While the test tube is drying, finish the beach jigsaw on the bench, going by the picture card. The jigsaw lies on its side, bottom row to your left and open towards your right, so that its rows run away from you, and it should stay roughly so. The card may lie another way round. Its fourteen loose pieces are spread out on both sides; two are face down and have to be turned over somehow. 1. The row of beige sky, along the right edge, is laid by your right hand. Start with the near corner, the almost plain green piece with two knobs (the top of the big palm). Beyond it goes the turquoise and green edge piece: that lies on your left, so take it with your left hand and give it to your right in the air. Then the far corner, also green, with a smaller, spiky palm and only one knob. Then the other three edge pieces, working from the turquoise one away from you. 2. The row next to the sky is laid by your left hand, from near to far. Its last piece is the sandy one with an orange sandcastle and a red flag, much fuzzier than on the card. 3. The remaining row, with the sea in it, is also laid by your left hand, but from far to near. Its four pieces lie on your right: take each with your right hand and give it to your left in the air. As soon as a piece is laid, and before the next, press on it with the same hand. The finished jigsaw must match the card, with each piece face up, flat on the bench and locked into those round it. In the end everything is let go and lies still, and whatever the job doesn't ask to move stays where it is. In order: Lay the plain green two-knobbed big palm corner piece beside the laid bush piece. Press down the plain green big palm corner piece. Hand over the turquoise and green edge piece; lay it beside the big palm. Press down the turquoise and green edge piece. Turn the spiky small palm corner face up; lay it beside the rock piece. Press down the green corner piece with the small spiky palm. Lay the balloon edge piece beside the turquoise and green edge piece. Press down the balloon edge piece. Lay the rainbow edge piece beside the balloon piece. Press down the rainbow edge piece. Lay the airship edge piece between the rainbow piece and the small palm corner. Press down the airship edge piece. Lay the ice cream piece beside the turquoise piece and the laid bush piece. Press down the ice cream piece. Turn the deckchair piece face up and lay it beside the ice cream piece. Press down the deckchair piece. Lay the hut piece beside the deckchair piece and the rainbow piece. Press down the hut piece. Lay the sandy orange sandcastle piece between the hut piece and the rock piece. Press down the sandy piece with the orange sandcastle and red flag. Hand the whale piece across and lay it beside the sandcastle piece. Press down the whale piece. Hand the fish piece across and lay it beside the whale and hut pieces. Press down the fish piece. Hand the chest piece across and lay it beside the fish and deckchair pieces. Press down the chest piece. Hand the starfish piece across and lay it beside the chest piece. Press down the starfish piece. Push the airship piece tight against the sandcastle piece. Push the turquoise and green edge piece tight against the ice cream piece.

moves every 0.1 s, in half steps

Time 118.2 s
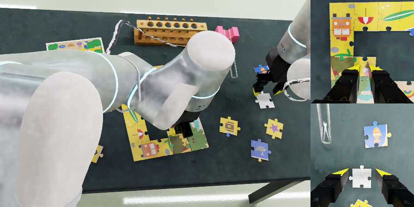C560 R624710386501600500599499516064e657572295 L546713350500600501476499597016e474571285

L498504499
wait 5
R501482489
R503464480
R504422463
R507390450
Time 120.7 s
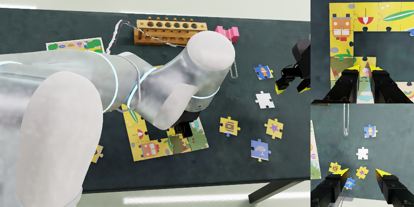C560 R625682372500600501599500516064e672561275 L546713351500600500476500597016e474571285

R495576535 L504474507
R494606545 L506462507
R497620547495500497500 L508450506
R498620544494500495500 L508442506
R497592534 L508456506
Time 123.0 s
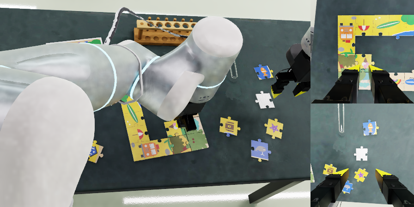C560 R626686372502600499599499516064e669561277 L546704351500600500476500597016e473567281

R499440482
R501474489
R503492495
hold
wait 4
R498516509
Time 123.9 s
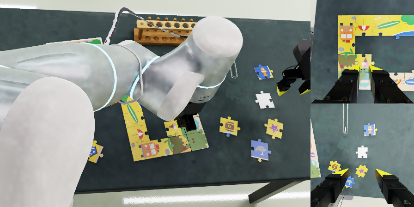C560 R626681370501600500599499516064e674560272 L546704351500600500476500597016e473567281

R497534520
R495576535
R493608550
R495620549
R496620545
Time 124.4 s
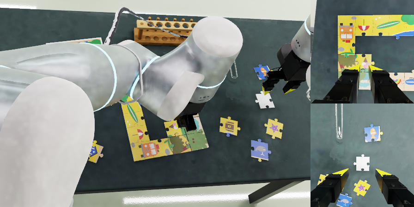C560 R624699381500600502599500517064e662565286 L547704351500600500476500597016e473567281

R495592535
R498568521
R497534511
R497514505
R497504503
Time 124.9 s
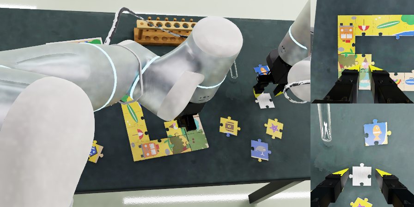C560 R624710385501600500599499516064e656571295 L547704351500600500476500597016e473567281

hold
hold
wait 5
R501482489
R503466480
R506422463
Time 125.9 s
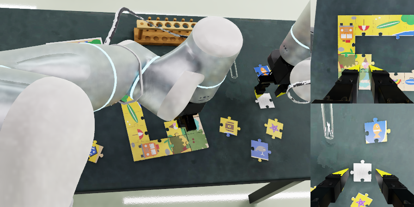C560 R624706382501600499599499516064e659569291 L547704351500600500476500597016e473567281

R508390450501500502500
R506374448
R505376451506500505500
R502410464
R500442479
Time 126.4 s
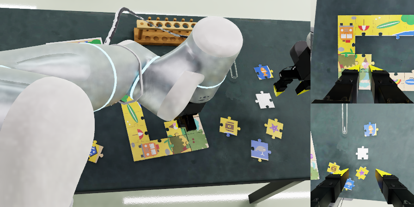C560 R626683371500600500599500516064e672560274 L547704351500600500476500597016e473567281

R501474489
R501490496
hold
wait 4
R498518509
R497536520
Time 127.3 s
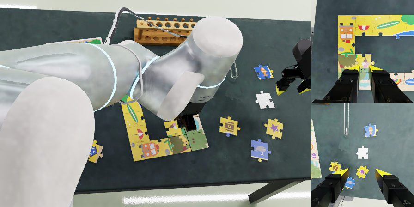C560 R626682371499600501599501516064e672561274 L547704351500600500476500597016e473567281

R497576534
R495606549
R497620549494502495500
R496620545494502495500
R494592537
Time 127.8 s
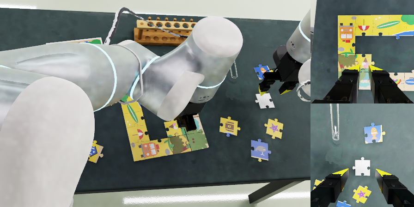C560 R624704383500600501599500516064e659567289 L547704351500600500476500597016e473567281

R496568524
R498534513
R499514504
R496504501
R496502501
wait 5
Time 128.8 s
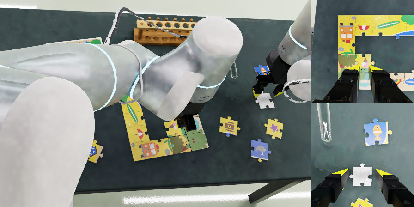C560 R624710385500600500599500516064e656571294 L547704351500600500476500597016e473567281

hold
R502482491
R503464482
R506422463
R508390450
R505376446
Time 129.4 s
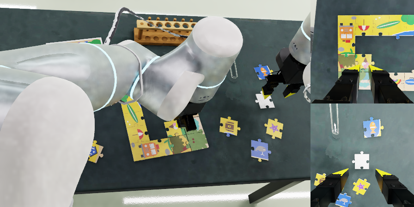C560 R625696376501600498599499515064e663565285 L547703351500600500476500597016e473567281

R504376449
R502410464
R500442479
R503474489
R503490495
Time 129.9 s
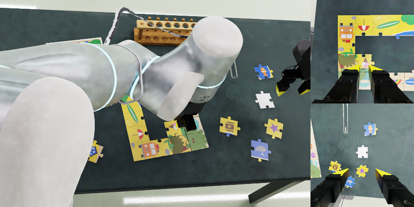C560 R626681370500600500599500516064e672559272 L547703351500600500476500597016e473567281

hold
hold
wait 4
R498518509
R497536520
R495576535
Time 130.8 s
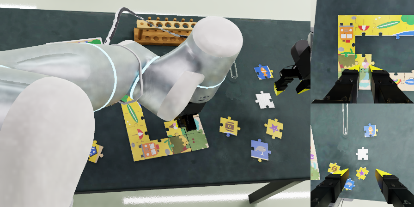C560 R625684373499600501599501516064e670561276 L547703351500600500476500597016e473567281

R493606550
R495620549
R497620547
R498592536
R498568523
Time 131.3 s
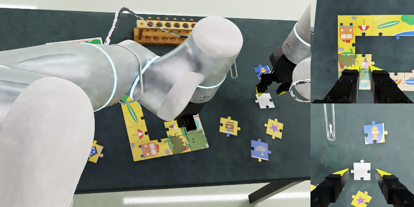C560 R624707384500600500599500516064e657569292 L547703351500600500476500597016e473567281

R498536513
R497516505
R496504501
hold
hold
